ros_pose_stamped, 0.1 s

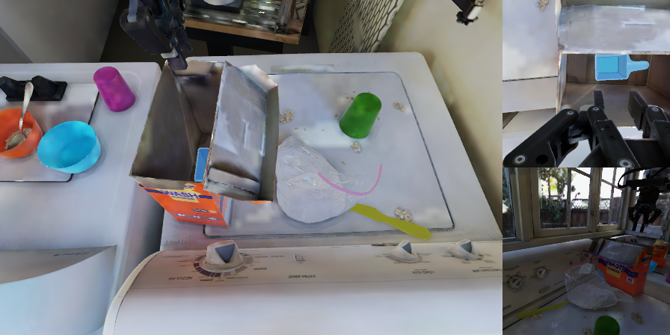R 644 167 288, 3 16 -99, 99 16 6, 31. Camera 917 332 547, -44 -11 -89, -23 97 0
pose: {position: {x: 0.6436, y: 0.1668, z: 0.2882}, orientation: {x: -0.646, y: -0.759, z: -0.072, w: 0.042}}
gripper: {position: 0.0315}

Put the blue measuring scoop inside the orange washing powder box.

pose: {position: {x: 0.6394, y: 0.1599, z: 0.2845}, orientation: {x: -0.656, y: -0.752, z: -0.055, w: 0.035}}
gripper: {position: 0.0317}
